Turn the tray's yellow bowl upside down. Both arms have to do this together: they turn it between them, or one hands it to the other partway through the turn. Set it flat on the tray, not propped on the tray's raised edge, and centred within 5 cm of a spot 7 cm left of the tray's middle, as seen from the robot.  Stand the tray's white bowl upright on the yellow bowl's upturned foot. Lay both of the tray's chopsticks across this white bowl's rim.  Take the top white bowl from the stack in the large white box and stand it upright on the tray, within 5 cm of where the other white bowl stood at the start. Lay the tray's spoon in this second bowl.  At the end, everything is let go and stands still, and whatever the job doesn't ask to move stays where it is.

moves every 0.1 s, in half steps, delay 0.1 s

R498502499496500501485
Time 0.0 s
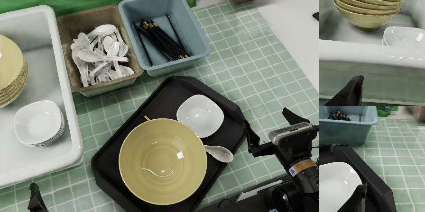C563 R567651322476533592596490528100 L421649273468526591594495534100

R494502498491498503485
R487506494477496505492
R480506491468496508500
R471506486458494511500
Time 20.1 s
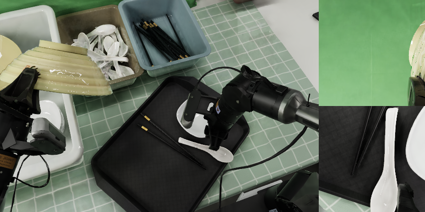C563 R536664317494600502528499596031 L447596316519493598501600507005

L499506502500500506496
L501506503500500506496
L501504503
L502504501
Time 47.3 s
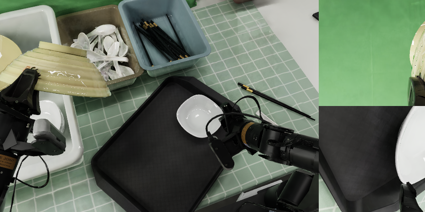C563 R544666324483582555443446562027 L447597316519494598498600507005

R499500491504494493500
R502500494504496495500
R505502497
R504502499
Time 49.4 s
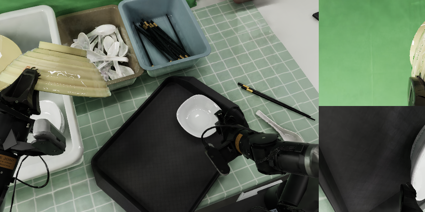C563 R543674324483579558441445558027 L447597316519494598498600507005

R489524501
R491526501
R492518499
R494518500
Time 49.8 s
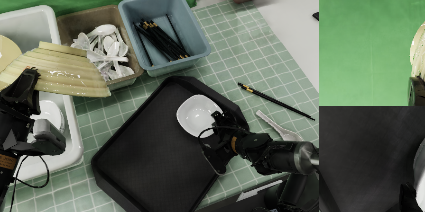C563 R541677325483580558440445558027 L447597316519494598498600507005

R494520500
R496518501
R498514499
R501510498
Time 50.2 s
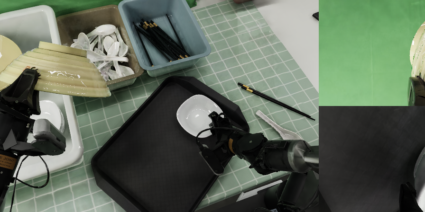C563 R540678325482580558440444558027 L447597316519494598498600507005

R501510496
R501510496
R501510496
R501506496
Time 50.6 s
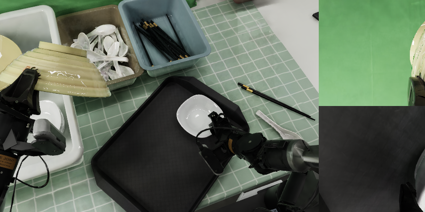C563 R540679325482580557440445558027 L447597316519494598498600507005

R501504498
hold
hold
hold
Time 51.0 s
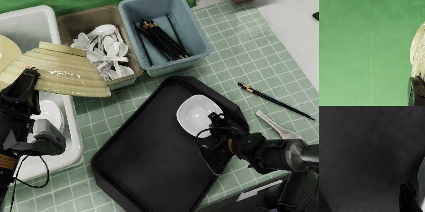C563 R540679325482581556440446559027 L447597316519494598498600507005

R500500500500500500472
R500500500500500500472
R500500500500500500486
R501502498500498500494
